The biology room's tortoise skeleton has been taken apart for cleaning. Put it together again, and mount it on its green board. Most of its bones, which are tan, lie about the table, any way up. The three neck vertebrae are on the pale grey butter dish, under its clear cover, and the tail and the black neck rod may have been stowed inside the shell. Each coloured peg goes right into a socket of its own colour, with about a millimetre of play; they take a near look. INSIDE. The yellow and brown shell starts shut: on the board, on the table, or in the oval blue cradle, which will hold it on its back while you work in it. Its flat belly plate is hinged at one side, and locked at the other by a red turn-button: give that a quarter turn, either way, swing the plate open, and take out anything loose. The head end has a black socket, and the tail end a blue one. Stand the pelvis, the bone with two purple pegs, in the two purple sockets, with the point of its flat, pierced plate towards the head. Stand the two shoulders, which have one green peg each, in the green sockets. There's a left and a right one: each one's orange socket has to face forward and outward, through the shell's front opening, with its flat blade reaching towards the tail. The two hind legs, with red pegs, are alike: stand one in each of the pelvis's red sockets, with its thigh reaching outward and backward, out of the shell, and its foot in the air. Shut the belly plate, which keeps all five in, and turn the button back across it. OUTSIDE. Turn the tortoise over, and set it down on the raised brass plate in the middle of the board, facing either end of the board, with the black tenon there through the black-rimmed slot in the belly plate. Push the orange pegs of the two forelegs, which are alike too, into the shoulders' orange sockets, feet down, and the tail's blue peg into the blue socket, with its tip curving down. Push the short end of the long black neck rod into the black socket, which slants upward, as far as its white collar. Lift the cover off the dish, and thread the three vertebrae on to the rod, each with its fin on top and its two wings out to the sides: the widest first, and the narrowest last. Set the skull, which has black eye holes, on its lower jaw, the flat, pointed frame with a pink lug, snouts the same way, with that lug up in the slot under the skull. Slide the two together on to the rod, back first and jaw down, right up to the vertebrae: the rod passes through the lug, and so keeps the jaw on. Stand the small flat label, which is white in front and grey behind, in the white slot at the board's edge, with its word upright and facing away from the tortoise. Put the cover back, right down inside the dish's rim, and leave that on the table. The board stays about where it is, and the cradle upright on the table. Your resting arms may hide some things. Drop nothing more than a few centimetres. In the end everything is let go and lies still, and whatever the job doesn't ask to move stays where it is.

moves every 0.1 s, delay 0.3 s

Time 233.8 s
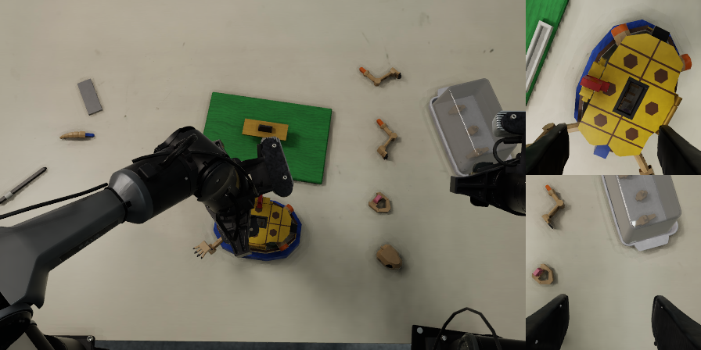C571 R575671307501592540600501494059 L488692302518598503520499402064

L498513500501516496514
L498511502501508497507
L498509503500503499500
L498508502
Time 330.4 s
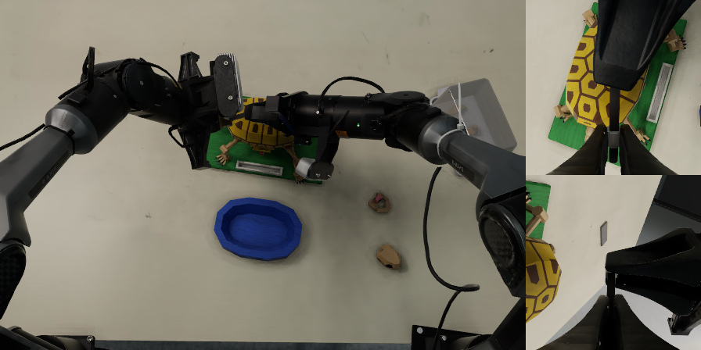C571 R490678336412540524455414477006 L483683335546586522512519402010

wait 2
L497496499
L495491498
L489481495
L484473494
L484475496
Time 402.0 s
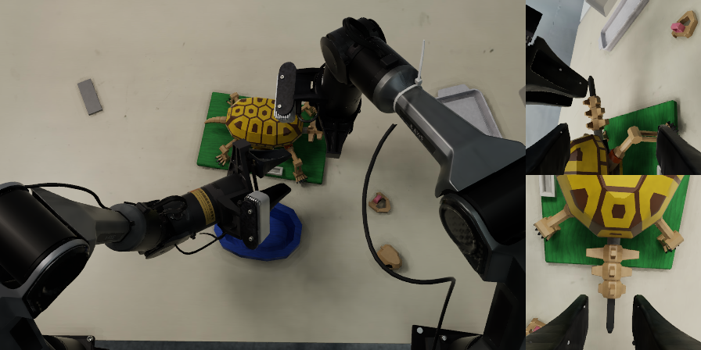C571 R524694338499600503513497599032 L506693318581532548501582443059

R503497494500503500505 L495499506498497500500
R504493488500507500505 L491499511497495501500
R512496469498516500520 L476497524491486501500
R518501452497524500517 L463494536486479502500
R524512439496529499509 L448490544481470500500
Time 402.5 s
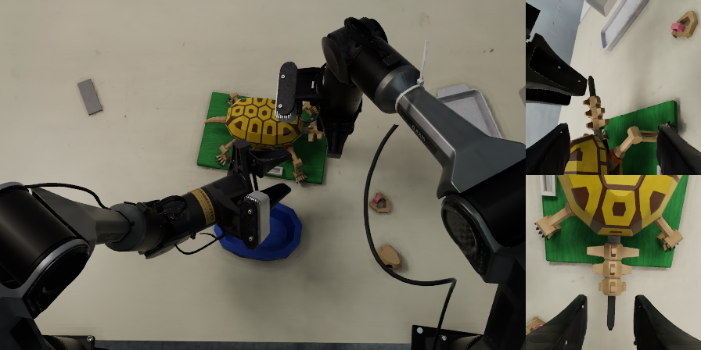C571 R524693338499600503513497599034 L506693318581532548501582443059

R525519435496531498500 L439488547478465499500
R527524434496530497500 L431486541476462496500
R529526434497529497500 L427484534476460494500
R528524441498526497500 L424483523477460494500
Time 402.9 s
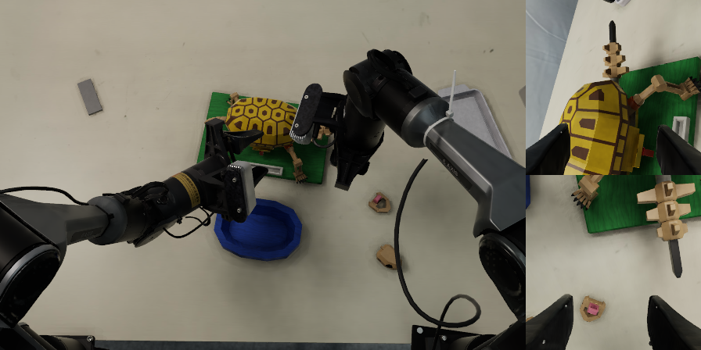C571 R532693321502600498539501592053 L493693328568543560513573433059

R525522448499523497500 L422482514478462495500
R518516464500516498500 L422481502481467500500
R512512476500511499500 L421480494483472505500
R505507489501505500500 L424479483483472503500
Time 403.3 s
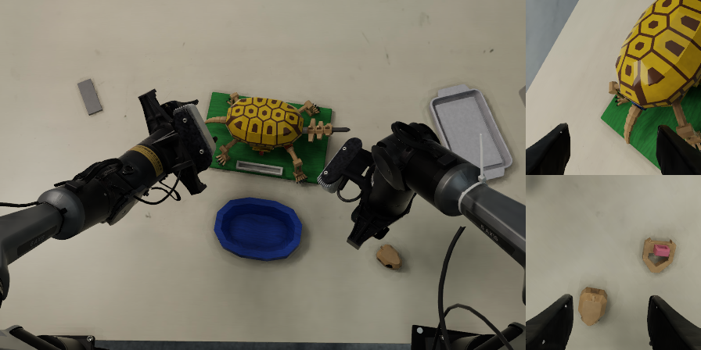C571 R541699301505600493563502577053 L473689338545556570542556428059

R501504495 L429478475481470498500
R499503499 L440479464480466488500
R499502499 L448480459481463485500
R499502499 L457481452482461482500
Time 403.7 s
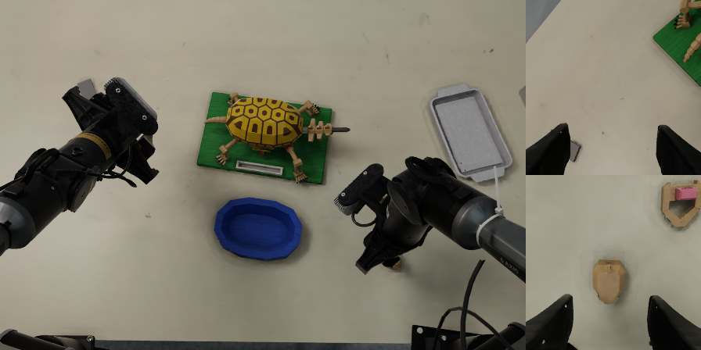C571 R546703291506599492574501567053 L444683336514572568568543441059

R499503499 L463480447483459480500
R500502499 L474481448485464481500
L482483451487468483500
L491487463490477487500
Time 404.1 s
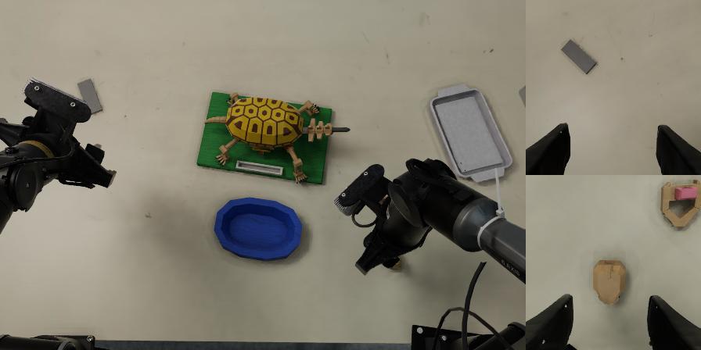C571 R546703291505600492575501566053 L427677323500584554592521467059

L496489474493484491500
L499492486497492495500
L501493493499496497500
L501494497
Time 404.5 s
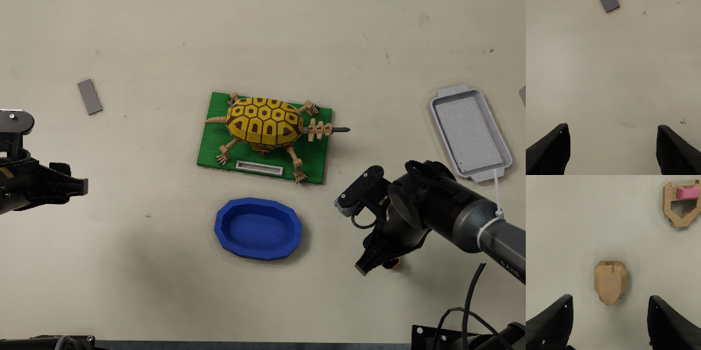C571 R546703291505600493575501567053 L421673310498590543600504496059

L501495498
L501494499
L502494499
L502495499
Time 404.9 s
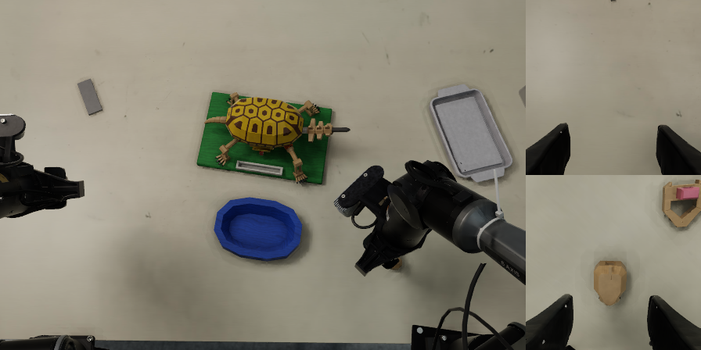C571 R546703291505600493575501567053 L420673307498592539600501502059

L501497499
hold
hold
hold
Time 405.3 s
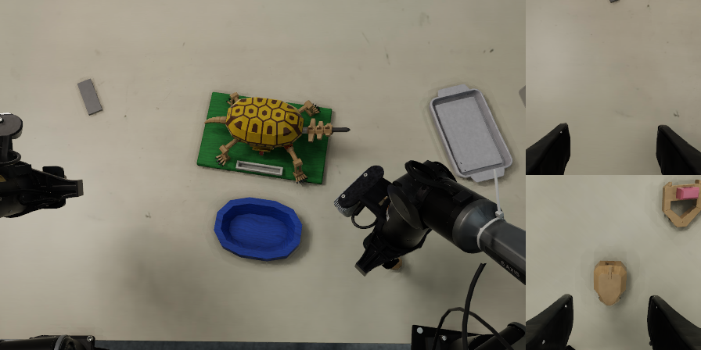C571 R546703291505600493575501567053 L421671307499592540600500503059

hold
R500508500
R500515500
R500525499
R500531499
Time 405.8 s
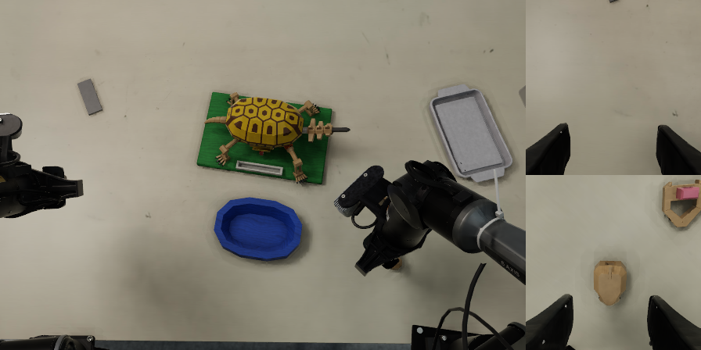C571 R546703291505600493575501567053 L421671307499592540600500503059

R500530499
R500525499
R500515500
R500508500
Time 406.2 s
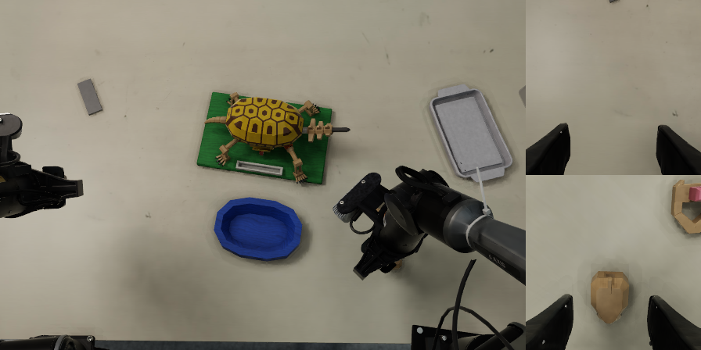C571 R546711290505600493575501567053 L421671307499592540600500503059

R500504500
R501503499
R501503498499500499469
R501502498499500499469
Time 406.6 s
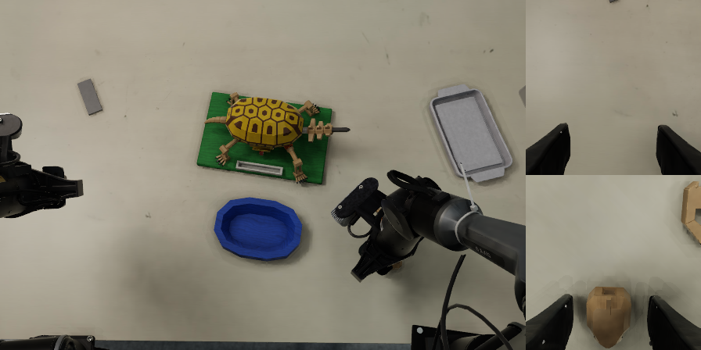C571 R546715290505600494575501567053 L421671307499592540600500503059

R501502499499500499481
R500501499499500500493
R500501499500500500493
R500501499500500500493
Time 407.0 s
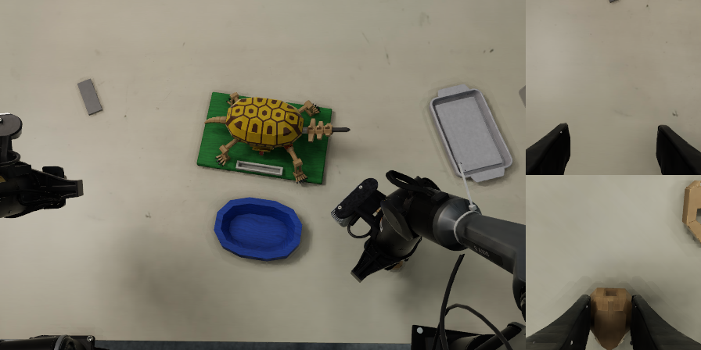C571 R546715290505600493574500567029 L421671307499592540600500503059

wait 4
R501494499 L500497493
R501487500 L501494486
R499478508501499501490 L514493480503507499500
R496470519502497502490 L527494478506515499500
R493471541505495504490 L544505499509523498500
R492475557507493506490 L555514519510529497500
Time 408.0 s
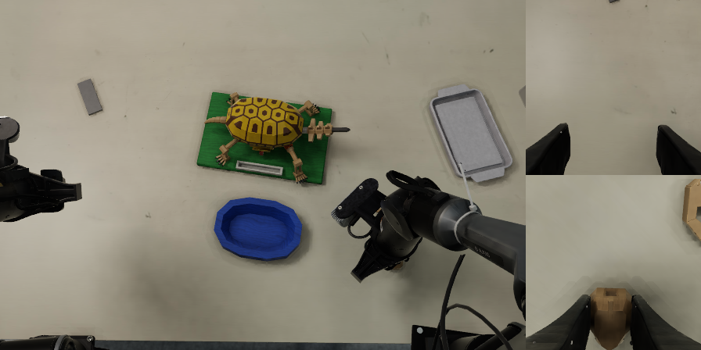C571 R546715290506600493575501567029 L421669305499591541600500503059

R495483557508493506490 L563520533513530497500
R498489550506493505490 L567522536514529497500
R499496533504495503490 L570525529514528497500
R499501522503497502490 L572525523514527498500
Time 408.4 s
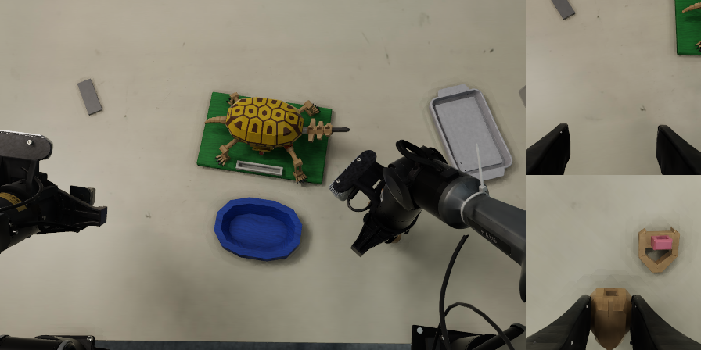C571 R544708302502600498571500570029 L435669304513586550598498479059

R498500512502499502490 L573527514515525498500
R498497509503500502490 L573528507516524498500
R498494508503500502490 L571528496517523497500
R498494508503500502490 L564526490517520498500
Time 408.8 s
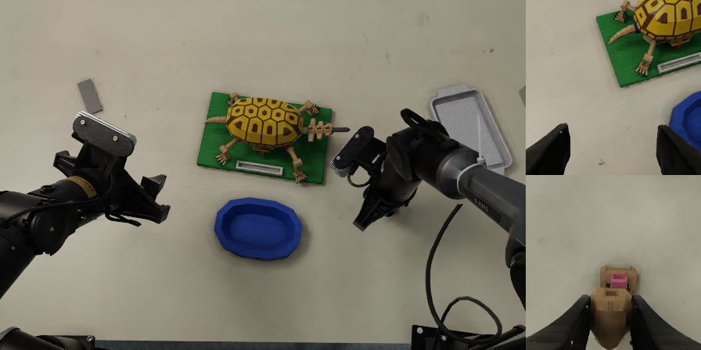C571 R545709311501600499567500574029 L458677313532578553586499449059

R498494507 L545519490512514497500
R498494506 L545519481513517497500
R498494506 L552521470516521497500
R499494505 L555524457522525499500
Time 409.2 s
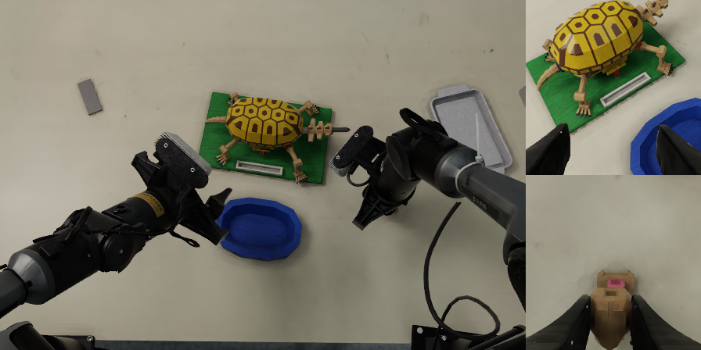C571 R545710311500600500567500574029 L478685312546569556573507432059

R499495503 L551522450527526499500
R499497501 L548518447531525499500
R500498500 L547515447532525499500
L547514463526518499500
